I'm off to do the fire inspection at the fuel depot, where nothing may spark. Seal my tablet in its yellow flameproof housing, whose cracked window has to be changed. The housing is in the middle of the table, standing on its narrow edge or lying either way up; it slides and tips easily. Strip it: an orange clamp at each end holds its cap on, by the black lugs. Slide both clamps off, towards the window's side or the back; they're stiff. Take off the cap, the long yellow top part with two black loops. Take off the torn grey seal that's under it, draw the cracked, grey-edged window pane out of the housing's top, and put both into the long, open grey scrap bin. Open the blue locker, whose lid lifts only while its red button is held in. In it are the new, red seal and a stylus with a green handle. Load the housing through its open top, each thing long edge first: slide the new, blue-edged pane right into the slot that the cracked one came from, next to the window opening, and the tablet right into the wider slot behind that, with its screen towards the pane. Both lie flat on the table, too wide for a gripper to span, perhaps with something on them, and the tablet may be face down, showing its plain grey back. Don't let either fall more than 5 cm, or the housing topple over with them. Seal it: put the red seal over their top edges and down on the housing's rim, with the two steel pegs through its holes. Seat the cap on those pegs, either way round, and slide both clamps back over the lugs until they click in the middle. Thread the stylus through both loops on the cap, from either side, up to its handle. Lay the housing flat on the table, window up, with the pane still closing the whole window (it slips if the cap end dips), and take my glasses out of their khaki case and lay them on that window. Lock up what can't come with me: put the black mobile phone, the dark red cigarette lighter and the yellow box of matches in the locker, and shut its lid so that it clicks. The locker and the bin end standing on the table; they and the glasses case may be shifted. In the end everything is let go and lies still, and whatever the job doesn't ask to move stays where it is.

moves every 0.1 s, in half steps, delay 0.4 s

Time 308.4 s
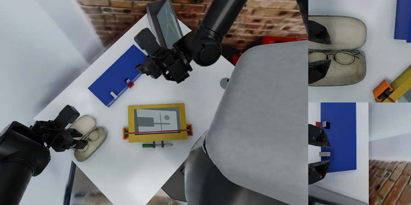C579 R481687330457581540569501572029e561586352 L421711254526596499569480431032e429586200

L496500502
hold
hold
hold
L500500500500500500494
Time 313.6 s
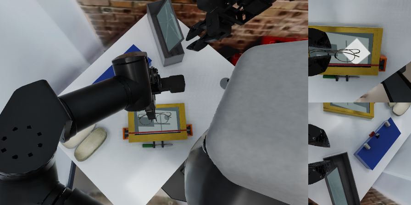C579 R525667339450586499498500600029e634594336 L495694276516594470505469405013e446578245

L509510502e493528493
L507512501e494532492
L510506498
L506500500
L501500499
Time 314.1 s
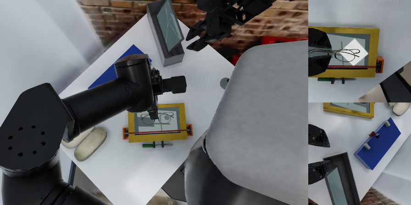C579 R525667339450586499498500600029e634594336 L497697277518594470504469405013e446582245

L501500499
hold
L501504499
L501510499
L500512500
L501512499e495522493
L501512499e494524492
L506512497
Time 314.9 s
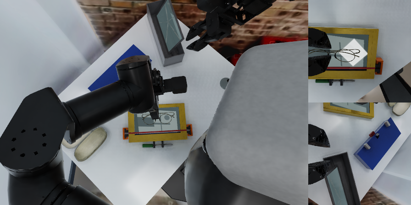C579 R525667339450586499498500600029e634594336 L498699277519594470505469405013e445587244

L503512500
L500512500
L501510499
L501508499e497518492
L503510500e495522490
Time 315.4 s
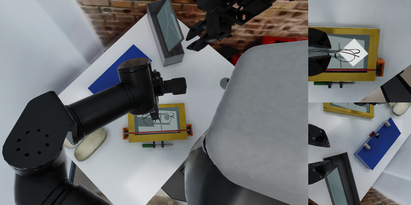C579 R525667339450586499498500600029e634594336 L498702277519594470505469405013e445591243

L506508497
L501508499
L499508501
L500510500
L500500500
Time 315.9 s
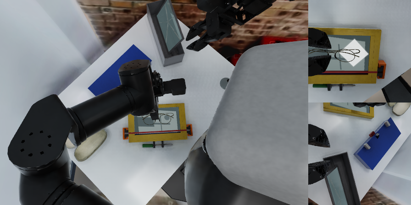C579 R525667339450586499498500600029e634594336 L498704277518594470504469405013e445594243

L500500500
hold
hold
hold
L501500499500500500517
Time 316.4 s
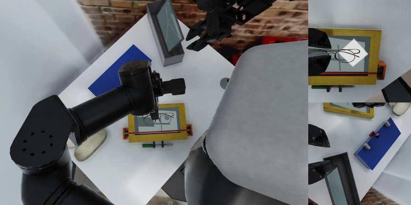C579 R525667339450586499498500600029e634594336 L498705277519594470505469405013e445595243

L501500499500500500517
L500500500500500500513
L500500500500500500506
hold
hold
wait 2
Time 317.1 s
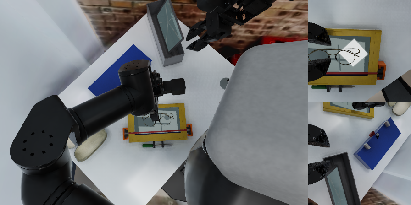C579 R525667339450586499498500600029e634594336 L498705277519594470505469405028e445595243

L500478500
L500456500
L496446499503498500500
L491448495
L473462476508490497500
L457476458515484495500
L455484454514484497500
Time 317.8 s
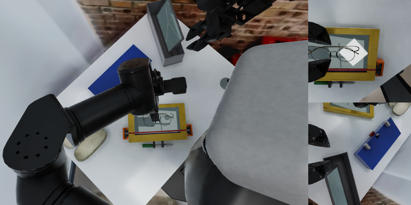C579 R525667339450586499498500600029e634594336 L498700277519594470505469405029e444592241

L457492452514484497500
L452496451515482495500
L451498444513480495500
L452494446514480497500e483480379
L452490446515480495500e494480370
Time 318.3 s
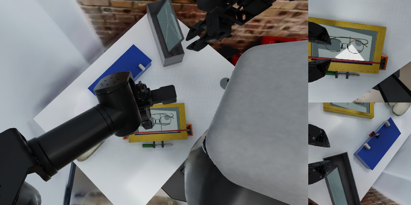C579 R525667339450586499498500600029e634594336 L490693269523596482514479403029e435586224

L455490451513480495500
L460484452514478494500
L460474452515476492500
L468478460510478492500
L470468465510476492500
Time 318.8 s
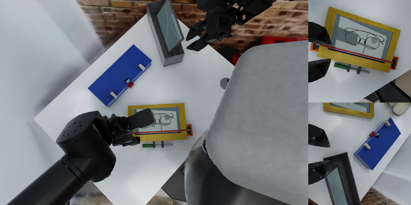C579 R525667339450586499498500600029e634594336 L478691257529596500530491405029e430583193

L464452459512470490500
L466440463514464488500
L470432470512464487500
L469426475514466488500
L465426473512466490500
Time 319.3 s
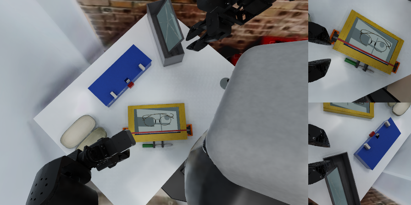C579 R525667339450586499498500600029e634594336 L468684246533593516548498412029e440587161

L478456485507480495500
L489484498504492501500
hold
hold
hold
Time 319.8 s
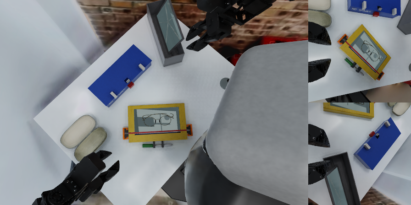C579 R525667339450586499498500600029e634594336 L461668238536587534571499429029e462599136

hold
hold
hold
hold
hold
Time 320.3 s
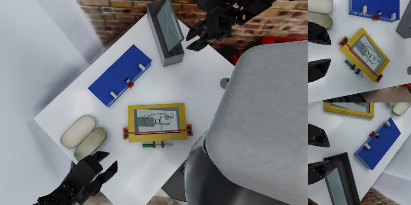C579 R525667339450586499498500600029e634594336 L460667238535587536572500431029e465600135

hold
hold
hold
hold
hold
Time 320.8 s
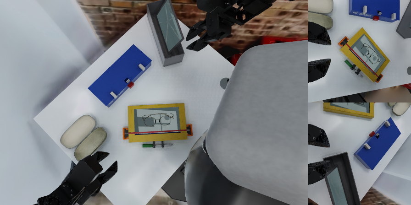C579 R525667339450586499498500600029e634594336 L460667238535587536572500431029e465600135

hold
hold
hold
hold
hold
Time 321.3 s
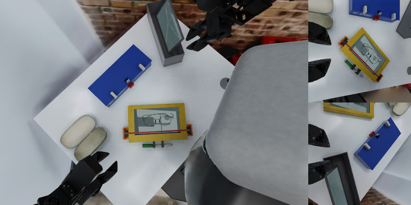C579 R525667339450586499498500600029e634594336 L460667238535587536572500431029e465600135

done
